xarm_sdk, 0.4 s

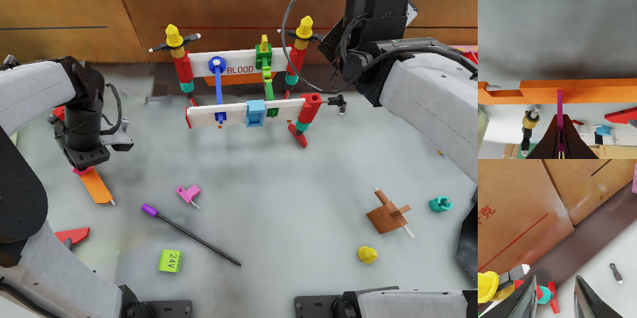R 482 -221 224, 80 -29 -53, -54 -75 -39, 34. L 311 359 60, -23 47 -85, -79 -60 -12, 4. Camera 80 6 553, 43 -1 -90, -3 -100 0
right.set_servo_cartesian([481.6, -221.4, 223.7, -143.5, -48.9, -64.8])
right.set_gripper_position(295)
left.set_servo_cartesian([311.2, 359.3, 59.6, -172.1, 30.7, -48.8])
left.set_gripper_position(33)

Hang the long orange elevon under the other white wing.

right.set_servo_cartesian([479.3, -166.4, 193.3, -167.1, -40.2, -32.5])
right.set_gripper_position(296)
left.set_servo_cartesian([329.8, 300.5, 117.5, -147.6, 22.5, -34.8])
left.set_gripper_position(0)
